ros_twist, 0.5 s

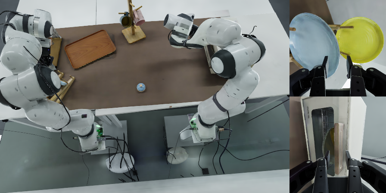R 532 -465 198, 0 -88 -48, 0 -48 88, 35. L 332 619 224, -63 33 -70, -62 32 72, 36. Camera -229 14 1065, 37 -2 -93, -8 -100 -2

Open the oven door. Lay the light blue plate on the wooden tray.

right_twist: {linear: {x: -0.002, y: -0.001, z: 0.002}, angular: {x: 0.00, y: -0.01, z: 0.00}}
right_gripper: {position: 0.036}
left_twist: {linear: {x: -0.002, y: 0.000, z: -0.002}, angular: {x: 0.00, y: 0.00, z: 0.00}}
left_gripper: {position: 0.036}
